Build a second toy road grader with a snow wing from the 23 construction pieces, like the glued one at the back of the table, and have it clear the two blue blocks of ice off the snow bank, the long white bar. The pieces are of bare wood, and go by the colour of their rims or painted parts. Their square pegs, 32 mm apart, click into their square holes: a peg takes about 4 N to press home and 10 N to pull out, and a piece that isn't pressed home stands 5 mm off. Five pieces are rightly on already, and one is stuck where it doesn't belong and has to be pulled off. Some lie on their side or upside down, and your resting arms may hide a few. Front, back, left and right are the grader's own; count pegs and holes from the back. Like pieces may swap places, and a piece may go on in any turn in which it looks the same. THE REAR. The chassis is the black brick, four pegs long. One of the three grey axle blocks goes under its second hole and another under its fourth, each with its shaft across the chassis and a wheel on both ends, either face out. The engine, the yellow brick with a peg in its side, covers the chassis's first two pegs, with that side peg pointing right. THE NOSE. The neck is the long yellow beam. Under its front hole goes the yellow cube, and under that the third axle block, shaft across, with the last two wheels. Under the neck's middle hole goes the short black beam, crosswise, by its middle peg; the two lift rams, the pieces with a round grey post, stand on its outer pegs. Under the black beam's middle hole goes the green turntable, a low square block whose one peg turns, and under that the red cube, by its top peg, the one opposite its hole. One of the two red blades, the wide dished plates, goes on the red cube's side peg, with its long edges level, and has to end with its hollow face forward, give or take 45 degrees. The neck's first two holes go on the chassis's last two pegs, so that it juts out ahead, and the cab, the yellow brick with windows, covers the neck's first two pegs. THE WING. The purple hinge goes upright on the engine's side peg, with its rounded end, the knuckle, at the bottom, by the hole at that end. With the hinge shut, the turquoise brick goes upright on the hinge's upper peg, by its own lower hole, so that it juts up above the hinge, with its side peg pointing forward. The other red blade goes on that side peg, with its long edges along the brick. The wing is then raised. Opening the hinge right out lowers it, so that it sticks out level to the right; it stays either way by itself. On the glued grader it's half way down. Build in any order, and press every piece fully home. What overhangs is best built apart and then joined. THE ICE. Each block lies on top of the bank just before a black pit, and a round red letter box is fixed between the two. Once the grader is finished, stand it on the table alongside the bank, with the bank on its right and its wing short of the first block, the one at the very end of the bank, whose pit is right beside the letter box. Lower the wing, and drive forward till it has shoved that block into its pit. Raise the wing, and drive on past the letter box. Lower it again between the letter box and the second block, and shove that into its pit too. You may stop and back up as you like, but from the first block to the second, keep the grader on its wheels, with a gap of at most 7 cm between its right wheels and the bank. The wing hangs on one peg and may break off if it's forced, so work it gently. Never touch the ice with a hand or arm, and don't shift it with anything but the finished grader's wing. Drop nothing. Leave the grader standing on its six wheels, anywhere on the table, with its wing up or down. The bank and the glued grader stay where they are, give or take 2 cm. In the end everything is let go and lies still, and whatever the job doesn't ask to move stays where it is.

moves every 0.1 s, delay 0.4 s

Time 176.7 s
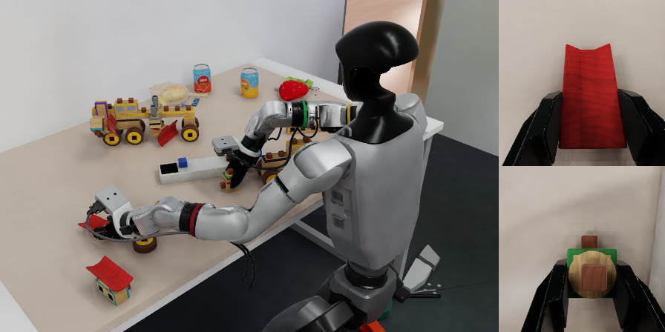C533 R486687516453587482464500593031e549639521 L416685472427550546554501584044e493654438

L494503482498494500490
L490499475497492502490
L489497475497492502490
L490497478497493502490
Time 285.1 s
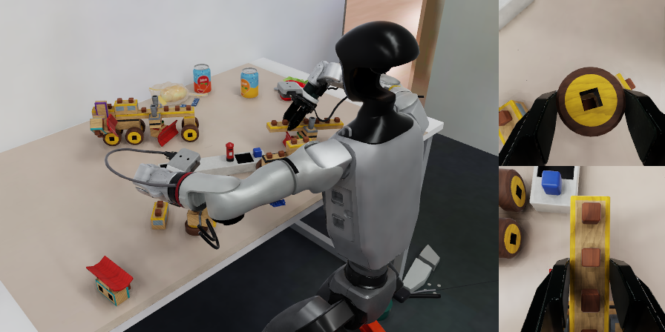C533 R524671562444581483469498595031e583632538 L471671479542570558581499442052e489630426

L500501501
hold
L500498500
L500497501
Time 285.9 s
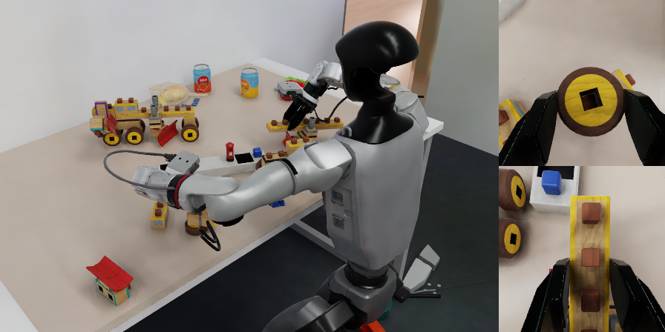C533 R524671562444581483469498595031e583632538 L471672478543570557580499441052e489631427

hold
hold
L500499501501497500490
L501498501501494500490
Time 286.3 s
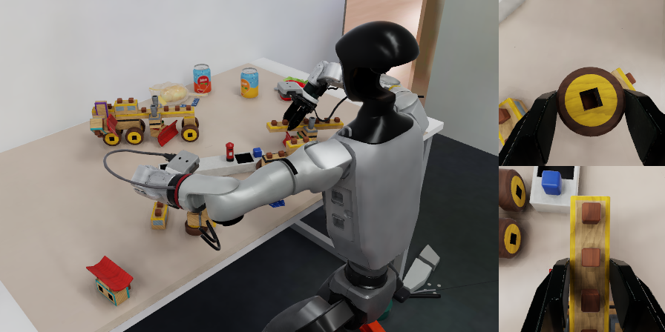C533 R524671562444581483469498595031e583632538 L471672478542571556580499441052e489631426

L501498501501495500490
L501498502
L500499502
hold
hold
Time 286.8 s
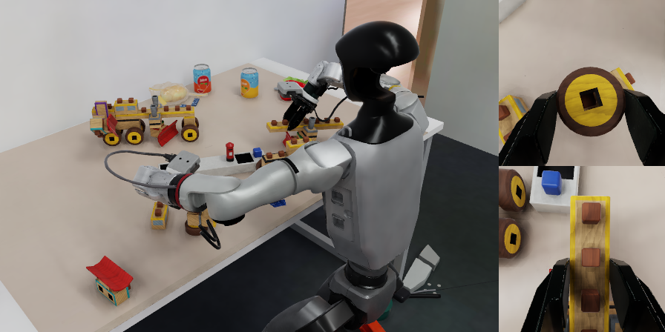C533 R524671562444581483469498595031e583632538 L471671478540571558582500443052e489630425

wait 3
L500502500
L500503499
L500503499
L500503500
L501503501
L500503500
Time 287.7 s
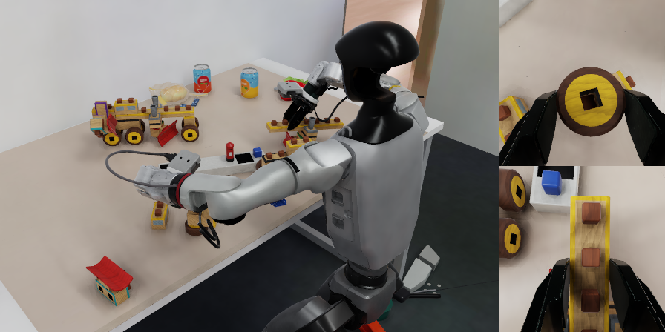C533 R524671562444581483469498595031e583632538 L471671478539570559583500445052e490629425

L500503500
L500504499
L500505499
L500505499
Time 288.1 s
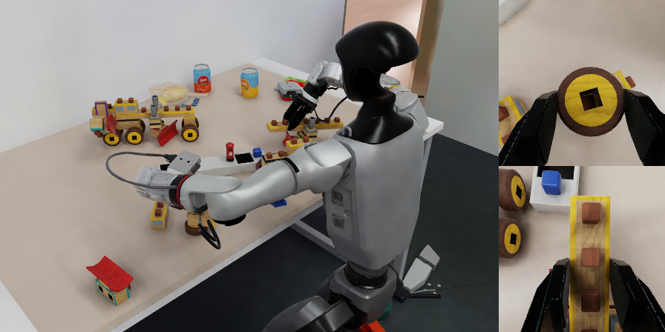C533 R524671562444581483469498595031e583632538 L471672478540570559583500445052e490630425

L500505499
L501505499
L501505499
L501505499
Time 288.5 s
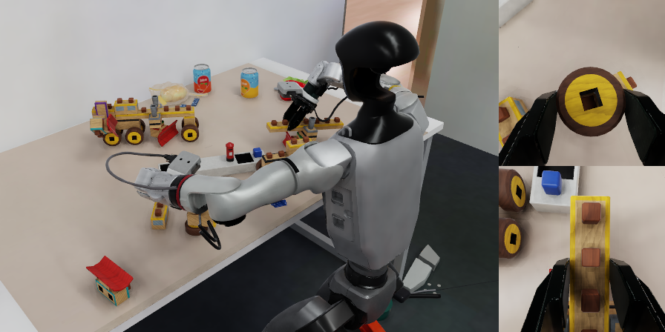C533 R524671562444581483469498595031e583632538 L471672478540569560583500444052e490630425

L501505499
L501505499
L500504499
L500504499
L500505498
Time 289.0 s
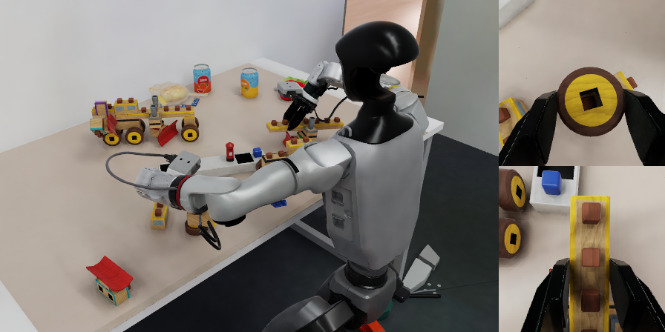C533 R524671562444581483469498595031e583632538 L471672478540569560583501444052e490630425

L501505498
L501504498
L501504498
L500504498
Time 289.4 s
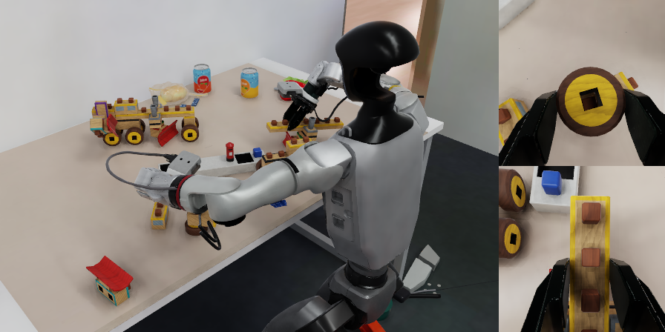C533 R524671562444581483469498595031e583632538 L471672479540569560583501444052e490630425

L500500498
L500495498
L500494498498500499490
L499493498
L499494500499500500490
L498496500
L498498500
L498499500
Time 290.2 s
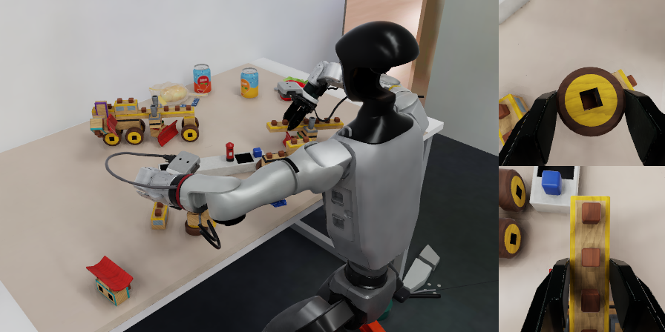C533 R524671562444581483469498595031e583632538 L471672478540570559583499445052e490630425

L500500500
L499500500
L499500500
L499500500
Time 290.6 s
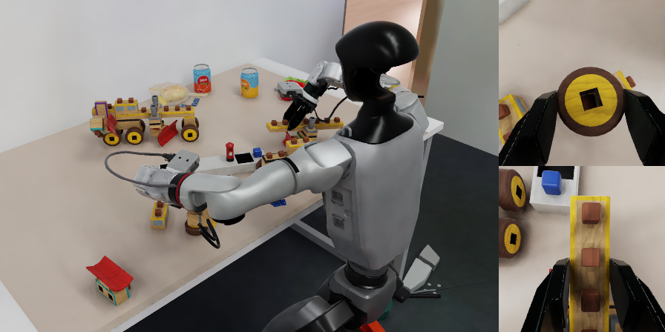C533 R524671562444581483469498595031e583632538 L471671478540571559584498445052e489629425

L500500500
L500499501
L500500500e499495502
L500500500e499495503
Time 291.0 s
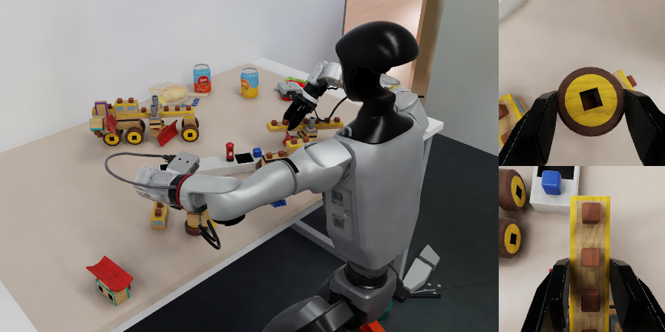C533 R524671562444581483469498595031e583632538 L471672478540570559584498445052e489630425

L500499500
L500500500
hold
hold
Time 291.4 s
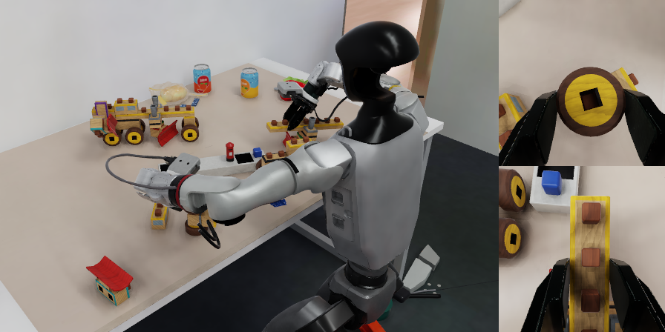C533 R524671562444581483469498595031e583632538 L471673478540571558583499445052e489630425

hold
hold
L500503498500499499490
L501508497499498499490
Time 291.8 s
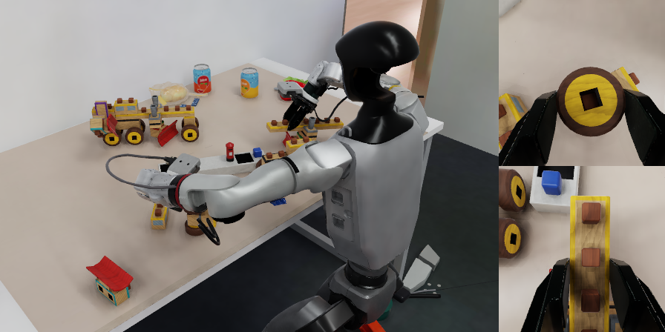C533 R524671562444581483469498595031e583632538 L471673478539571558583499445052e489629426

L501511495498498499490
L502513494496499499490
L502511495496500499490
L503512494496499498490
L503511494496499498490
L503511495496499498490
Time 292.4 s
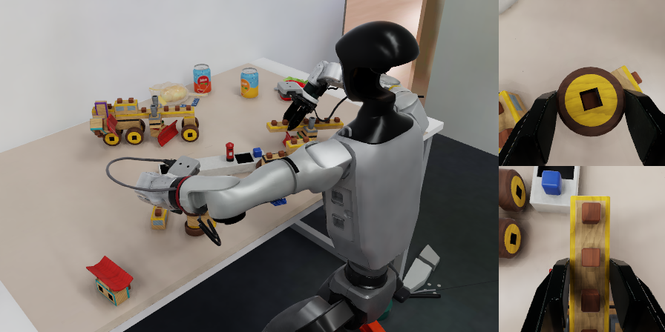C533 R524671562444581483469498595031e583632538 L471675478539571559584499446052e489630425

L503511495496499498490
L503511495496499498490
L503511495496499498490
L503511495496499498490
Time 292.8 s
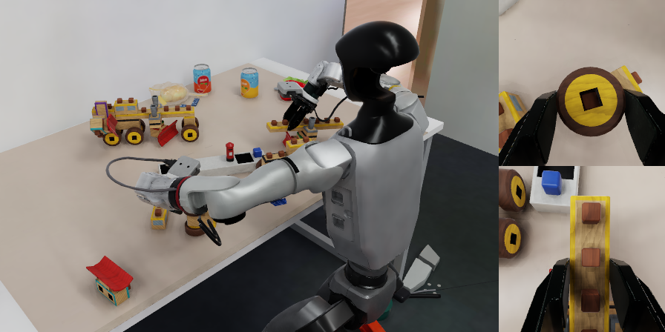C533 R524671562444581483469498595031e583632538 L471675478539571559584500445052e489630425

L503511495496499498490
L503511495496499498490
L502511495496499498490
L502511495496499498490
L503511495496499498490
L503511495496499498490
L503511495496499498490
L501496497498500499490
L501481500500500500490
L494469500501494500490
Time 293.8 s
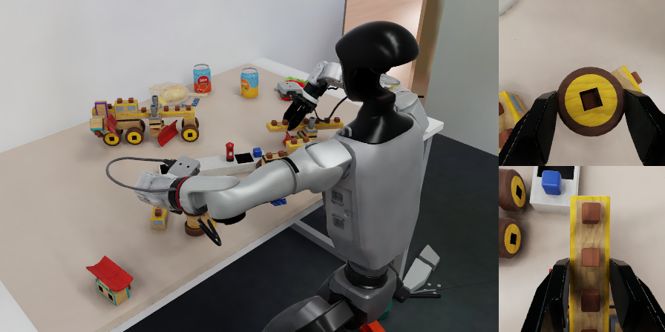C533 R524671562444581483469498595031e583632538 L471675478539570559584500445052e489629425

L487459504503488500490
L477464505503478500490
L470471505502472500490
L466478504502468500490
L465483503502466500490
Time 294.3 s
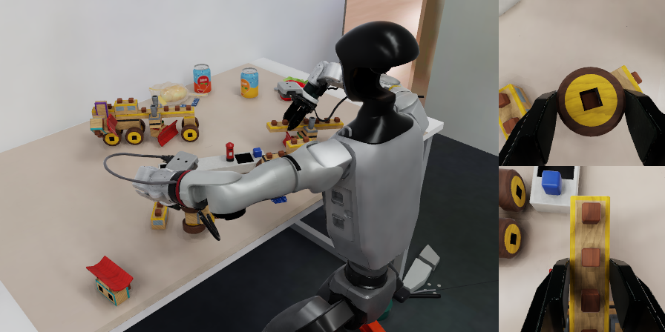C533 R524671562444581483469498595031e583632538 L469669476536572559586498450052e490626424

L465486502501465501490
L465487501501465501490
L467489500502465501490
L468491499502465501490
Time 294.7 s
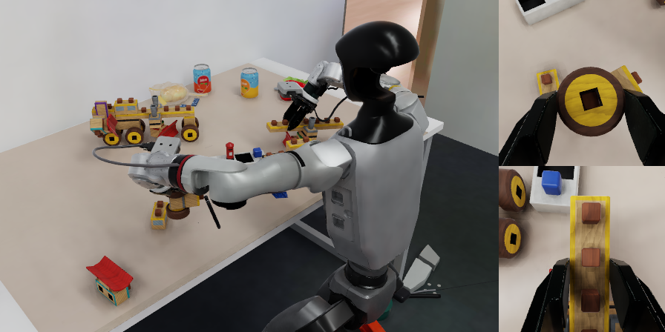C533 R524671562444581483469498595031e583632538 L459661477514572568598498481052e491620423

L470492498502465501490
L472492498502465501490
L475494496501465500490
L477494496502465500490
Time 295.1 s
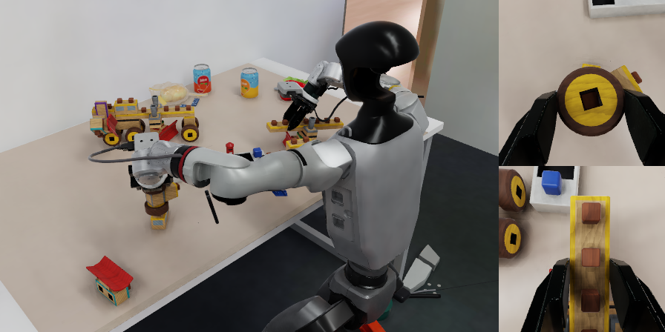C533 R524671562444581483469498595031e583632538 L447659477484572567597499524052e492618423

L479494494502465500490
L480494492502464500490
L483494492502464500490
L485495492502464501490
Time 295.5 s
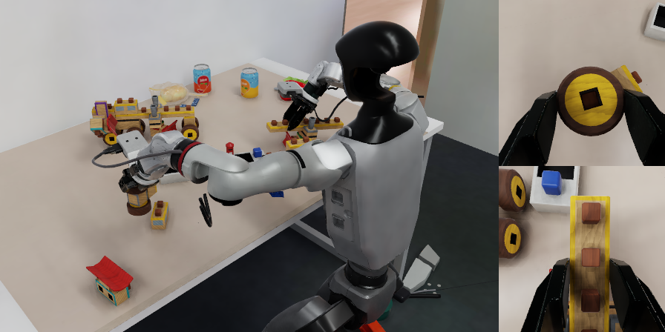C533 R524671562444581483469498595031e583632538 L437658476456572554578500562052e491619424

L486494490502464501490
L486492487502464502490
L487491484501463503490
L489495485501463503490
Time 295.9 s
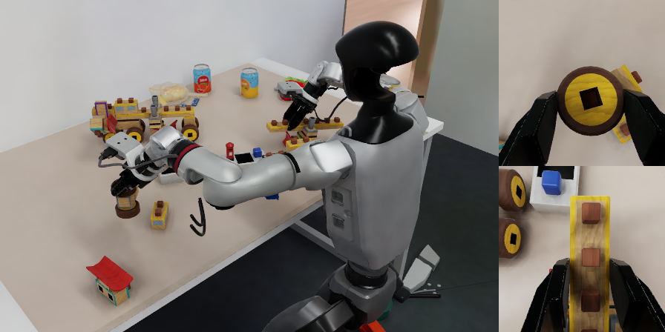C533 R524671562444581483469498595031e583632538 L431660474438572530545501589052e488625428

L491501487502463503490
L492506486501463503490e500516532
L492513486499470503490e502517528
L493517488499477504490
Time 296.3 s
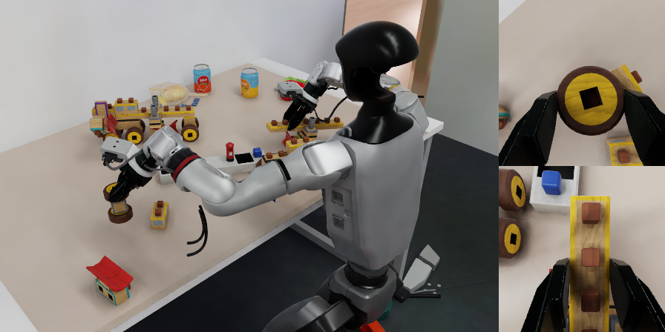C533 R524671562444581483469498595031e583632538 L427661470431573502504501600052e486636436

L493513489499486505490
L495511496500494504490
L496504499499498504490
L497498501499500503490
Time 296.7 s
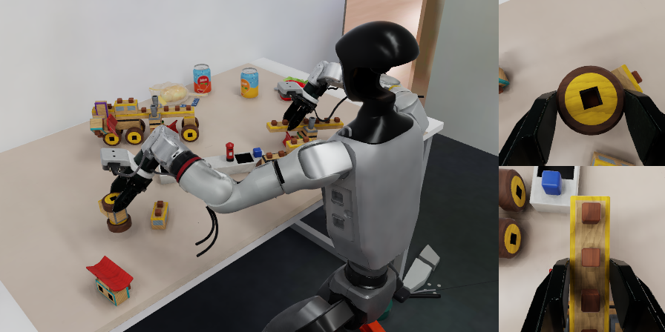C533 R524671562444581483469498595031e583632538 L426667468436574477466500594052e486642446

L497494502500500503490
L497493502500501503490
L497493502500501503490
L497493503500501503490
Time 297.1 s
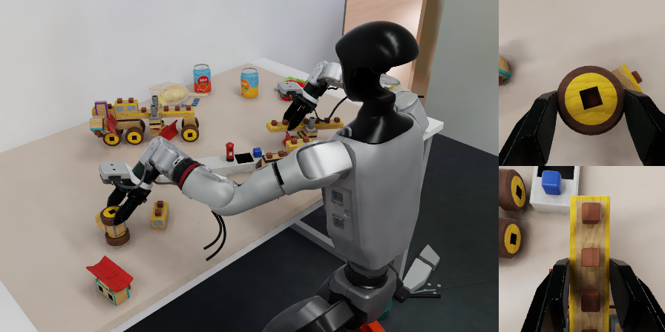C533 R524671562444581483469498595031e583632538 L425673465438573470457501590052e487644447

L497493502499501503490
L498494501
L499497501
hold
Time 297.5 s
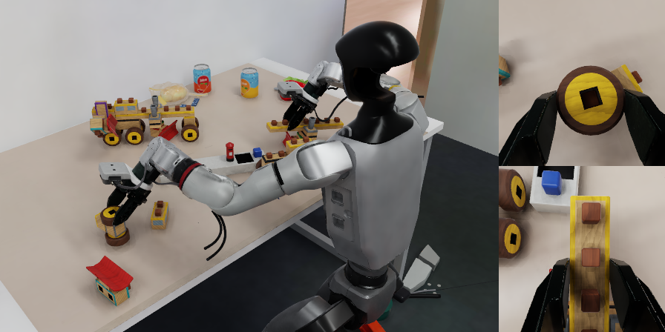C533 R524671562444581483469498595031e583632538 L425673465438572470457501590052e487645448

hold
hold
L500504500
L500508500
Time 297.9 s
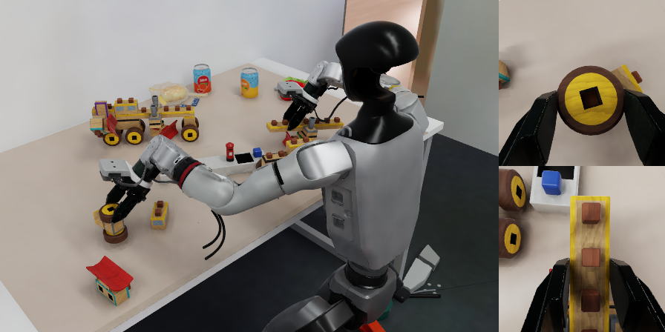C533 R524671562444581483469498595031e583632538 L424671466436571470458500591052e487644448

L500510500
L501511500501500499490
L501509500
L501508499
L501505500
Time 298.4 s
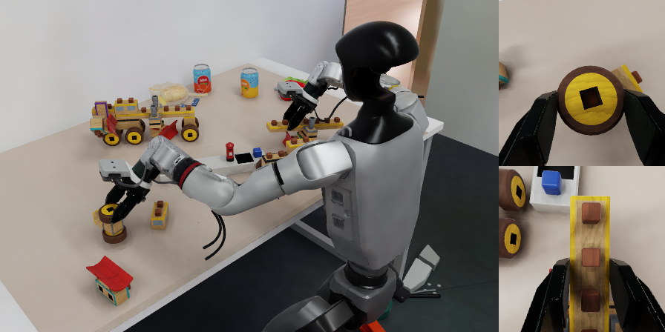C533 R524671562444581483469498595031e583632538 L424672466435570471458500591052e487645448

L501504500
L501503500
L501503500
L501503500
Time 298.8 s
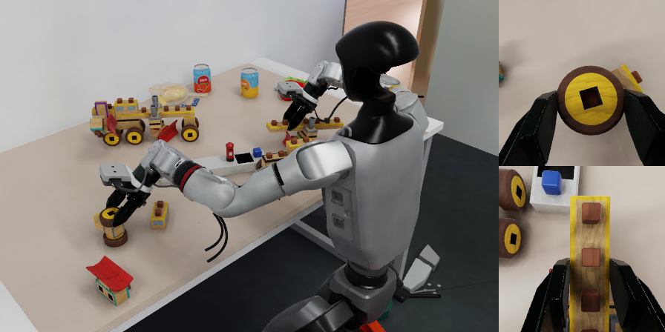C533 R524671562444581483469498595031e583632538 L424674466435571471458499591052e487645447

L501502499
hold
hold
hold
hold
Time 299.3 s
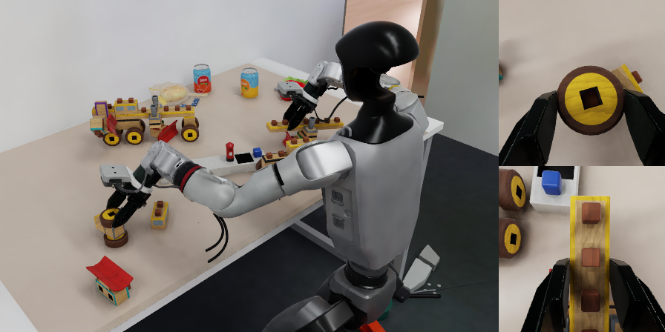C533 R524671562444581483469498595031e583632538 L424675466436571471458499591052e487646447

L500500500500500500516
L500500500500500500516
L500500501500500500511
hold
hold
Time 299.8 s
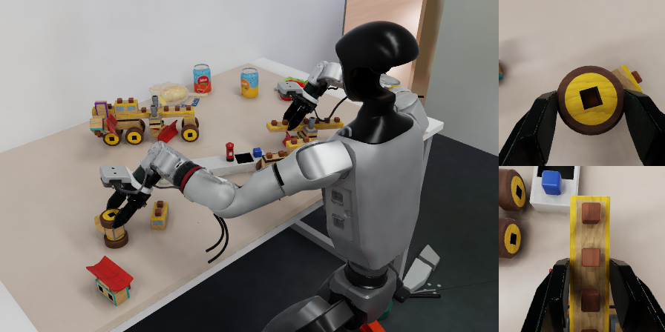C533 R524671562444581483469498595031e583632538 L424675466436571471458499591053e488646447

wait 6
L500491500
L500482500
L502473499500504501500
L503468498501507503500
L507474497502518509500
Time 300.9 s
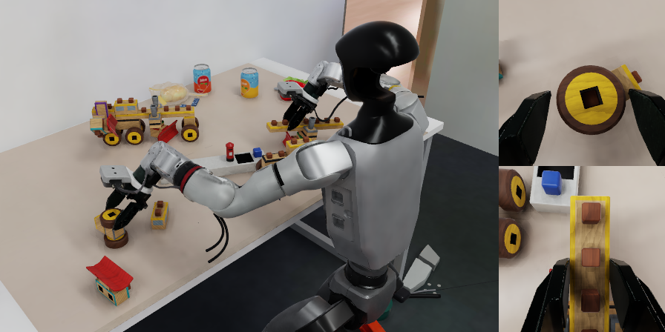C533 R524671562444581483469498595031e583632538 L424675466436571471458499591066e487646447

L511482496502526514500
L514486499503534519500
L514483504506537521500e527511445
L514483503506537522500e533509449
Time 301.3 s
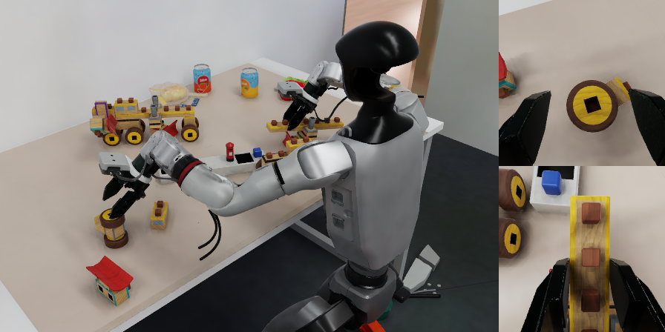C533 R524671562444581483469498595031e583632538 L424666464432568473462499593066e487644443

L512480499506536524500
L512485496505535525500
L511491495505535525500
L509506494504532524500
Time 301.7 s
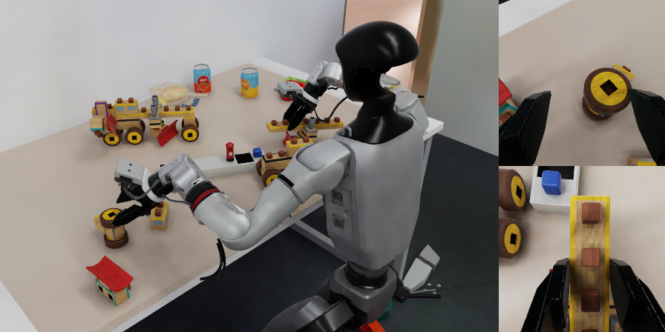C533 R524671562444581483469498595031e583632538 L430666461417555504501494600066e495647424

L508523493502528521500
L505536494499518514500
L503541495497510508500
L497529499498504503500
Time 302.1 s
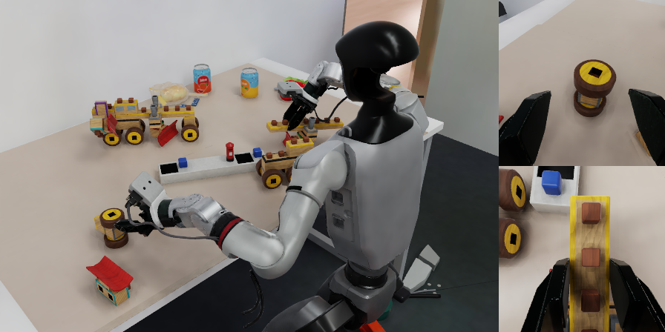C533 R524671562444581483469498595031e583632538 L435666460416532544544492590066e508651411

L492519501
L493509499
L497507495
L500504494
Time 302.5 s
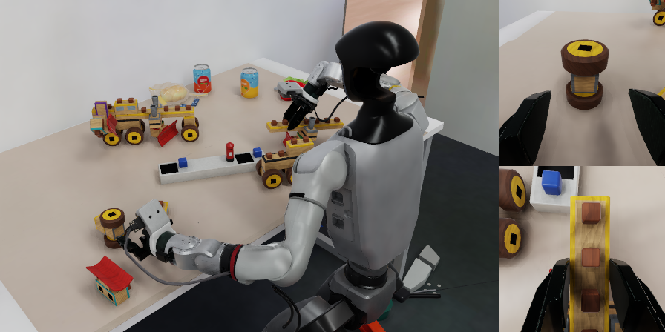C533 R524671562444581483469498595031e583632538 L436676460423517562562498578066e512657413

L500501495
L500501495
L500501495
L500501495
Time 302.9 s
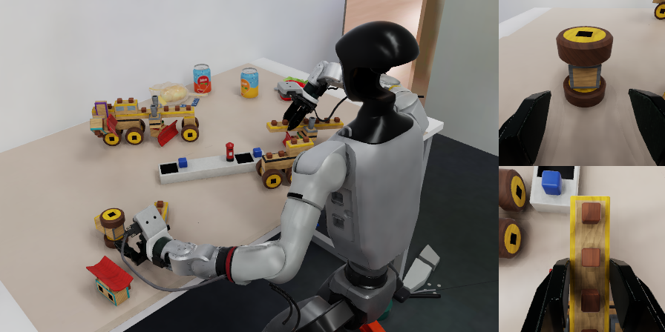C533 R524671562444581483469498595031e583632538 L434680461424518562563499577066e510659416

L499500496
L499499498
hold
hold
hold
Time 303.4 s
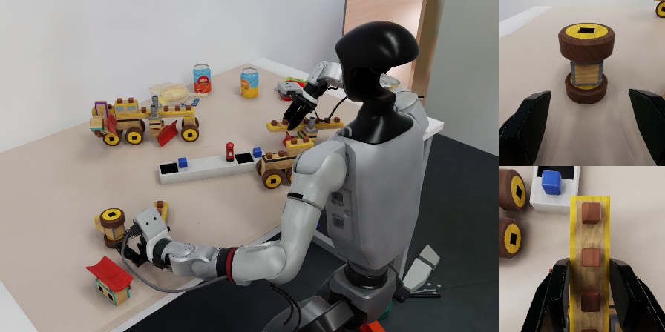C533 R524671562444581483469498595031e583632538 L434680460424518562563499578066e511659416

hold
L492502507500500500480
L484504513500500500480
L481506516499500500489
L483508513
L488507510
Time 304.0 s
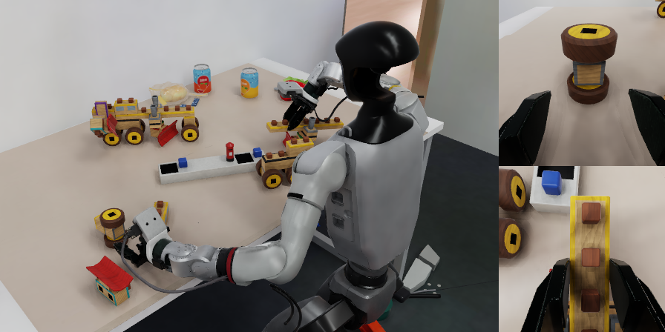C533 R524671562444581483469498595031e583632538 L434680460423518562563499578062e510659416

L491506507
L495504504
L498501503
L500500503
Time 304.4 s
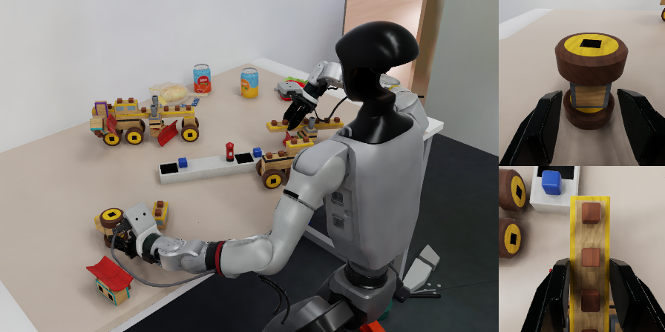C533 R524671562444581483469498595031e583632538 L427681466423517561562498578047e505660422

L500499503
L500499503
L500499503
L500499503
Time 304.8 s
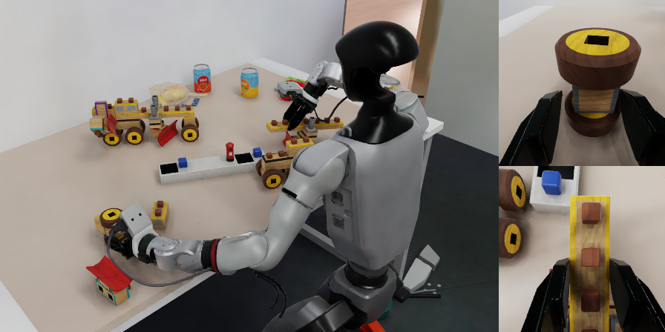C533 R524671562444581483469498595031e583632538 L425682466423518561562499579047e503660425

L500499502
hold
hold
hold
L500500500500500500471
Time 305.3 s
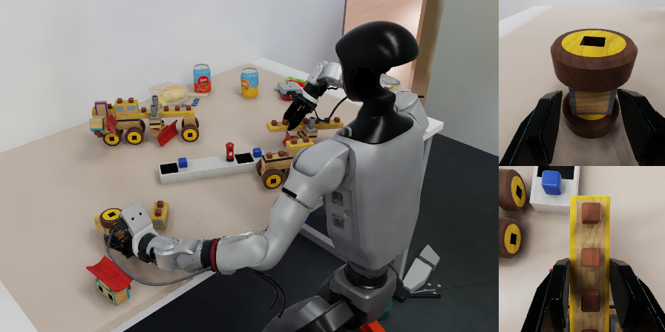C533 R524671562444581483469498595031e583632538 L426682467423518561562499578047e503660425

L500500500500500500471
L500500500500500500483
L500500500500500500487
L500500500500500500487
L500500500500500500487
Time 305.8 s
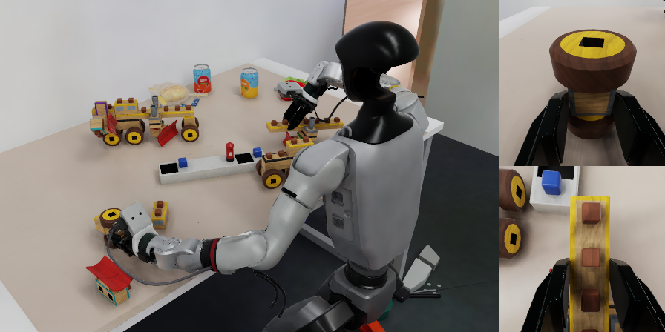C533 R524671562444581483469498595031e583632538 L426682467423518562563500578033e503660425

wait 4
R500490500 L501490500
R500480500 L502481501501501501490
R499465498 L510474507505507505490
R499457496499500500490 L518472513510512509490
R495448493496500502490 L526469518513518515490
R492443490494500503490 L531465521514521518490
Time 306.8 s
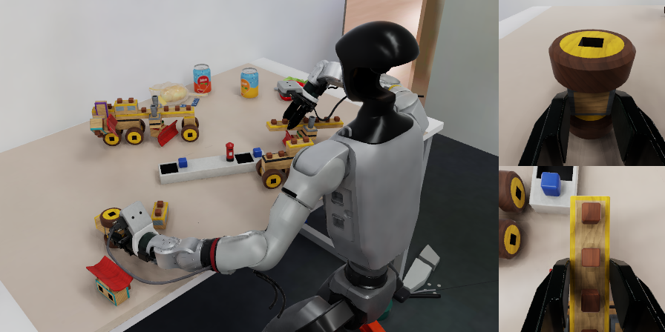C533 R524669562443581484469497595031e583630538 L426681467424519562563501577031e503660424

R484443484491500506490 L534463521514522521490
R479446480488501508490 L535464520513522521490
R472457472483500511490 L536465520512522522490
R466463466480500514490 L536464520511522523490
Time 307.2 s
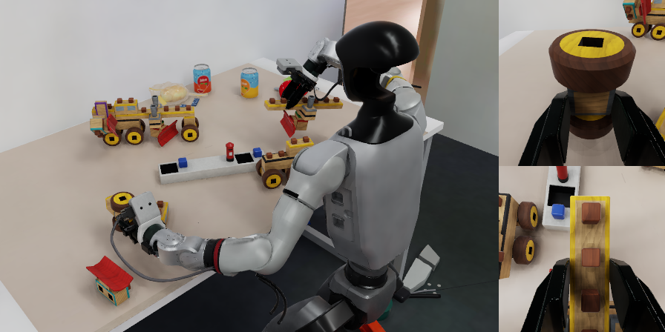C533 R522652561441579483468496595031e581622538 L433672472434504575575502566031e505660422

R463476458477498515490 L536465519511521524490
R461483454475496515490e487506498 L537466519511520524490
R463491449473493514490e487514499 L538468520509519525490
R465495447472492513490 L538468521508519526490
